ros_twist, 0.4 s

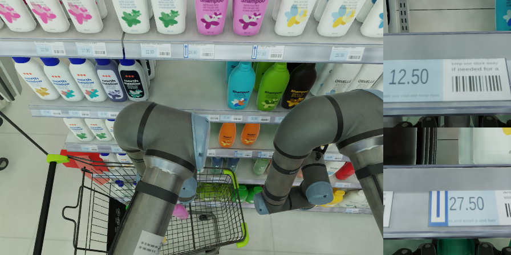R 639 -361 -83, 100 0 -7, 0 -100 0, 38. L 643 55 -86, 100 -1 -8, -1 -100 0, 39. Camera 72 1 749, 52 5 -85, 5 -100 -2

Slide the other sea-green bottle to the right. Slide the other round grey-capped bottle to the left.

right_twist: {linear: {x: 0.000, y: -0.017, z: -0.022}, angular: {x: 0.00, y: 0.00, z: 0.00}}
right_gripper: {position: 0.005}
left_twist: {linear: {x: -0.001, y: 0.016, z: -0.022}, angular: {x: 0.00, y: 0.00, z: 0.00}}
left_gripper: {position: 0.006}
